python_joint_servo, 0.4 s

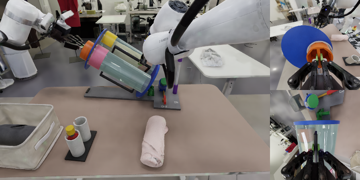R joints 36 2 -7 -117 -1 159 138, 617 -67 251, 55 30 -78, -82 37 -43, 15. L joints -10 21 16 -82 -61 87 107, 644 211 312, -9 -84 -54, -99 10 2, 11. Camera -94 -39 568, 82 1 -57, 0 -100 -2
right.servo_j([0.626, 0.041, -0.118, -2.049, -0.022, 2.776, 2.408])
right.gripper.move(0.015)
left.servo_j([-0.170, 0.370, 0.285, -1.425, -1.071, 1.523, 1.868])
left.gripper.move(0.011)

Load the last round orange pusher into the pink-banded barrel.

right.gripper.move(0.000)
left.servo_j([-0.194, 0.356, 0.274, -1.469, -1.068, 1.569, 1.880])
left.gripper.move(0.000)
